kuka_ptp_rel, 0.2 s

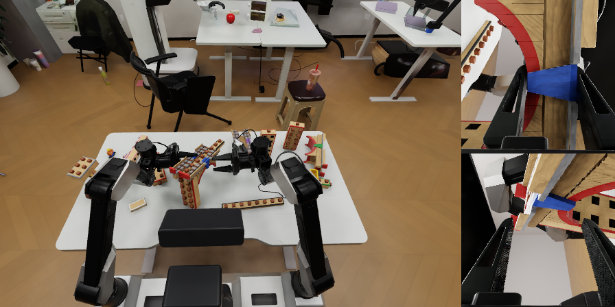R joints 20 129 -64 -58 76 84, 374 -24 166, -7 100 -2, -1 -2 -100, 61. L joints -13 136 -66 -73 -76 -107, 411 58 150, 4 -100 -1, 26 0 96, 38. Camera -86 -54 804, 62 -4 -78, -4 -100 1

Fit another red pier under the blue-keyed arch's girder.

R: PTP_REL {A1 -0.55, A2 -1.24, A3 -1.09, A4 8.01, A5 -0.71, A6 -6.50}
R: GRIP(85.1)
L: GRIP(0.0)
